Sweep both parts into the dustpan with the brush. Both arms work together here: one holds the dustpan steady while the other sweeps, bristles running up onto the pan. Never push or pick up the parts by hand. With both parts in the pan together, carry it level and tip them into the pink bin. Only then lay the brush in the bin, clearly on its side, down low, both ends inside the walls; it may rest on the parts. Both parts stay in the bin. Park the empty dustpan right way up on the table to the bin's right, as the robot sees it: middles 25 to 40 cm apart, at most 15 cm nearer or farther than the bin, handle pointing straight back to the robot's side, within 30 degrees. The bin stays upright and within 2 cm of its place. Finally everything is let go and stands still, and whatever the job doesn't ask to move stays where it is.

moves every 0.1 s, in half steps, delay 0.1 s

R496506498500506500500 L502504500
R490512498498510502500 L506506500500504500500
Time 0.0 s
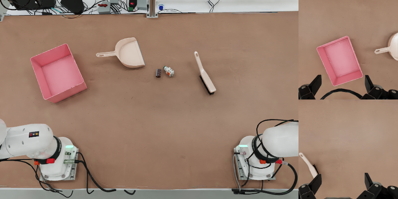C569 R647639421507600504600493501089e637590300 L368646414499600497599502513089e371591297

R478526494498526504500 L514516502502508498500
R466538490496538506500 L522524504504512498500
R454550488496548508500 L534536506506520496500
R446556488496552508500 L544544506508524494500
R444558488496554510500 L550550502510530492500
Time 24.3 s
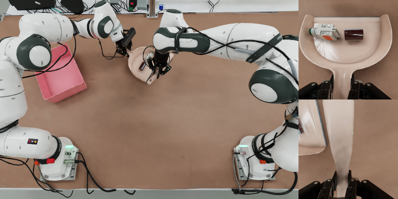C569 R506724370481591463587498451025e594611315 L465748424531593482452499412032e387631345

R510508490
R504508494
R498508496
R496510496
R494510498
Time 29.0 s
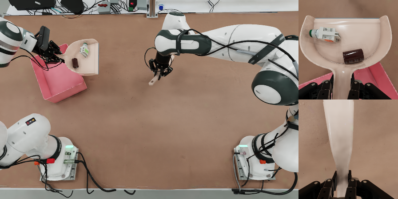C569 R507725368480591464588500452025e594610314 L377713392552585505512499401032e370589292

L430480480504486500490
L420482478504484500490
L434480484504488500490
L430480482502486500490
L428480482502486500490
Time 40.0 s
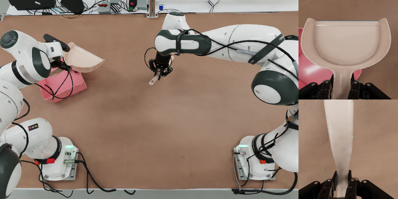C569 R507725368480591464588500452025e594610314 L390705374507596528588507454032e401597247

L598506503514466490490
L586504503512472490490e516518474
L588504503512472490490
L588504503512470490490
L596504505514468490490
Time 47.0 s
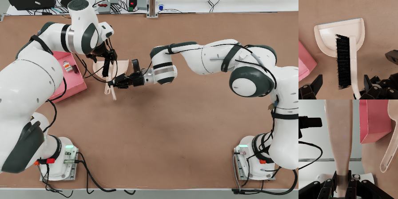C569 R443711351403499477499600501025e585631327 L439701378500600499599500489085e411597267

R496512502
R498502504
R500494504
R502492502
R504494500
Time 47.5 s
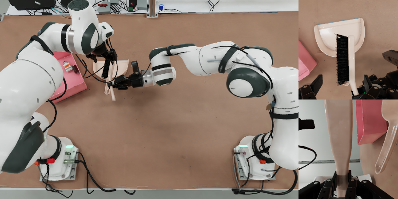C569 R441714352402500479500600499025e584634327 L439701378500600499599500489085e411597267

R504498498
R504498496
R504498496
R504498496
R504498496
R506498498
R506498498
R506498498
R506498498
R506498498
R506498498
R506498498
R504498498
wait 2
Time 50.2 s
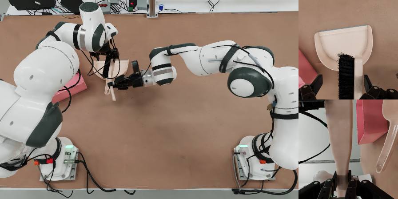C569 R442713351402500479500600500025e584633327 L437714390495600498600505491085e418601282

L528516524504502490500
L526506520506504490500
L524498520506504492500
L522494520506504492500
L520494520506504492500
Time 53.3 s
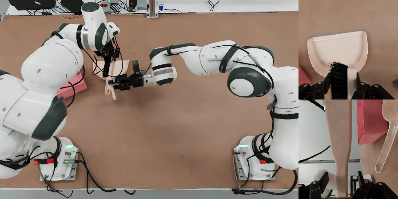C569 R442714352402499479499600500065e584633327 L441717394499600500600501491053e419603286

R516498504
R546498510500500500512 L482500500500496500490
R574498514500500500512 L466500502500492500490
R590498513500498500520 L438504506500486500490
R598494507500498498509 L418506508500482500490
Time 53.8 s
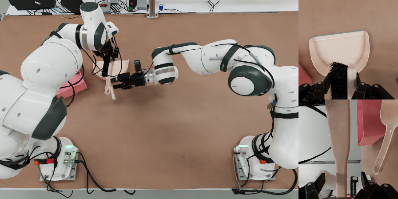C569 R445715355402498480498600500078e586633328 L439717394499600499600501492053e419603286

R596488499500496496508 L408508507500480498490
R578484486502494494500 L404510507502478498490
R562482480502492494500 L406512509502478496490
R550482476502492494500 L406514511502478496490
R540484474502492494500 L430514510502482496490
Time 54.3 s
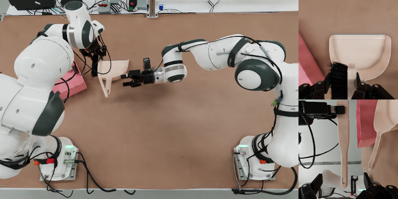C569 R457715359402497481498600499086e591629331 L421718396497600499600503505053e417602287

R534486476502494496500 L430514512504482494490
R530488476502494496500 L428514514504482494490
R528488478502494496500 L416514513504480494490
R526488480502494496500 L430514512502482494490
R526488482502494496500 L426514512502482494490
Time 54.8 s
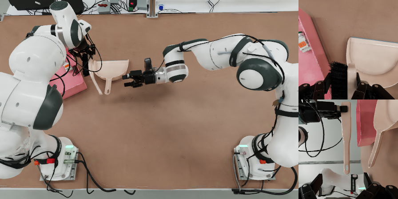C569 R458715358402498481498600499086e592627330 L406719397497600499598503518053e416601290

R524488484502496496500 L424514514502482494490
R518490486 L416516513504482494490
R510494490 L428514512504484494490
R504500494 L426514512504484496490
R498504498 L424516512504484496490
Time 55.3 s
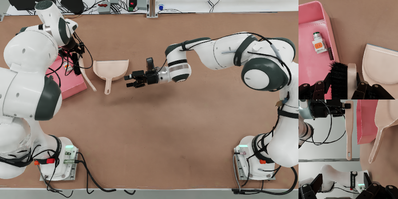C569 R462713356402500479499600501086e594624329 L391720399498600498595503530053e414601294

R496506502 L414516513504482496490
R494506504 L428516512502486496490
R494504504 L424518514502484496490
R494504504 L422518516502484496490
R494504504 L414518517504482496490
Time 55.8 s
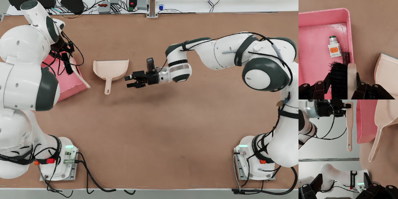C569 R462713355402500479500600501086e594623328 L376721400499600498591502540053e411601299

R494504504 L428514520504486498490
R494504504 L426514522504486498490
R494504504 L424514524504484500490
R494504504 L414514525504482500490
R494504504 L424514524502486502490
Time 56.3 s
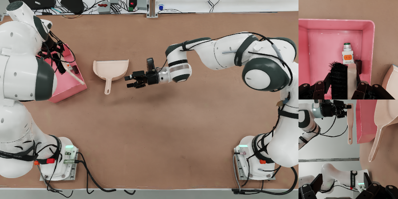C569 R462713355402500479500600500086e594623328 L361722401500600499586500551053e407602305

R494504504 L424514522502486502490
R494502502 L434514522502488502490
R496502500 L440514520502488500490
R496500500 L446512518502490500490
L454510516500492500490
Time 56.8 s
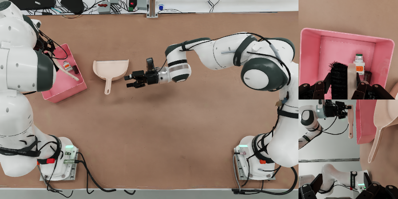C569 R461714356402500479500600500086e594624329 L348724403500600499580500559053e405604312

R498498496 L462510516500494500490
L470508514
L476508514500496500490
L478508512
L478508512500496498490
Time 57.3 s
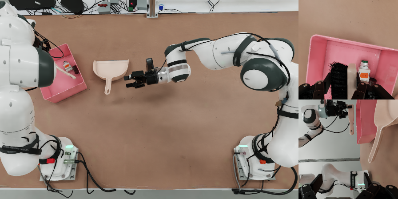C569 R461714356402499479499600500086e593624329 L342724404499600500578501563053e403605315

L478508512
L482508510
L486506510
L492506510
L496506510
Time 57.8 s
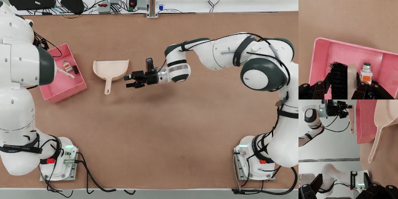C569 R461714356402499479499600500086e593624329 L339725404499600499576501564053e403606317

L498506510
L498506510
L496504508
L496502504
L496500502
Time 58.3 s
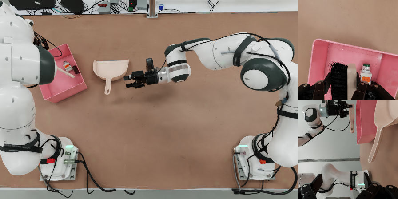C569 R461714356402499479499600500086e593624329 L339725405500600499577500564053e402607318

hold
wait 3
L502512500
L502526500
L500556502500498500490
L494580502
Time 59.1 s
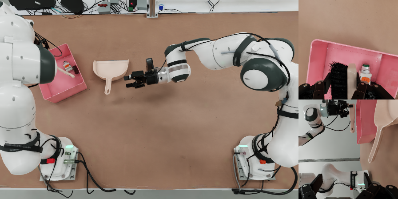C569 R461714356402499479499600500086e593624329 L339727406501600499577499564053e402608319

L486572502
L482578502502498506490
L484576504502500506490
L488564508504500506490
L490558508504500506490
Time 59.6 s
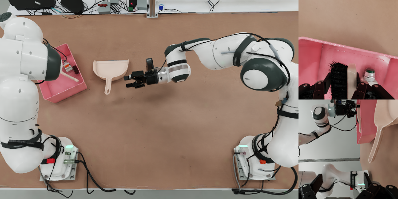C569 R461714356402499479499600500086e593624329 L339742405503600498576499565053e403614326

L490548510504500506490
L492540512504500506490
L492532512504500506490
L492520512504500504490
L492514512504502504490
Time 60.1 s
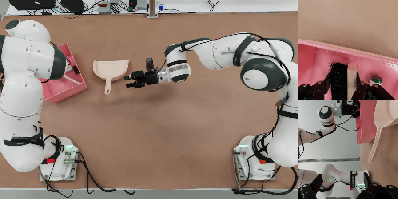C569 R461714356402500479500600500086e594624329 L339752404502600498576500565053e403619331

L492510512504502504490
L494510514506500504490
L494508512506500504490
L494510512506500504490
L494516512506500504490
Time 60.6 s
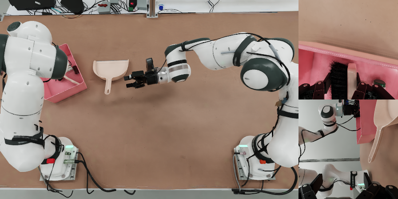C569 R461714356402500479500600500086e594624329 L339755404502600498576500565053e403621333

L494516510504500506490
L494516510504500506490
L494516510504500506490
L494516510504500506490
L494514510504500506490
L494514510504500506517
L494514510504500506517
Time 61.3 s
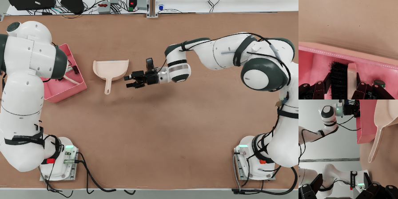C569 R461713356402500479500600500086e594624329 L339755404503600498576499565053e403621333

L494514510504500506517
L496514510504500506512
L494506510504500506500
L496498508
L498494506
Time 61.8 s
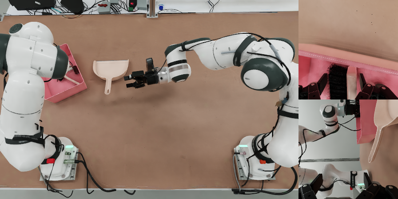C569 R461713356402500479500600500086e594624329 L338757405501600499576500565070e403623334

L500492504
L502492500
L502494498
L504494498
L504494498
L504494498
L504494498
L504496498
L506496496
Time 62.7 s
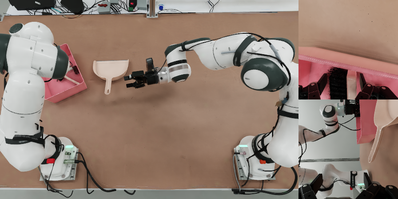C569 R461713356402500479500600500086e594624329 L337757406500600500576500565070e403623334

L506498496
L504498494
L504500494
L502500494
L502502494
L502500494
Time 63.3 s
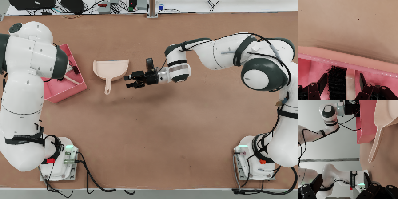C569 R461713356402500479500600500086e594624329 L338757406500600500576500565070e403622334

hold
hold
hold
hold
L500484500
L500468500
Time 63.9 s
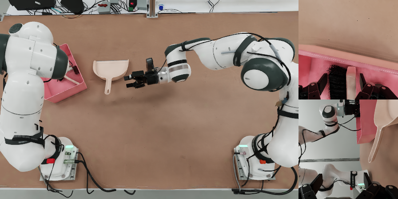C569 R461713356402500479500600500086e594624329 L338756406500600500576500565070e403621333

L500426500
L502390496
L504358496
L508342494
L510342492498502496515
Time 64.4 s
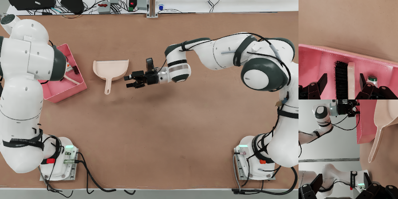C569 R461713356402500479500600500086e594624329 L337740407499600501576501565070e404616327

L508348490498502498515
L506384490498502498518
L504414494498500500506
L500454496
L496480498
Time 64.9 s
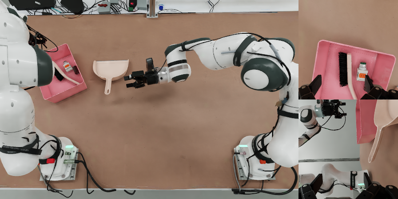C569 R461713356402500479500600500086e594624329 L339716406502600502576497565089e403605314

L494494500496502504500
L494496500496502506500
L494496502496502506500
L492496502496502506500
L494496502496502504500
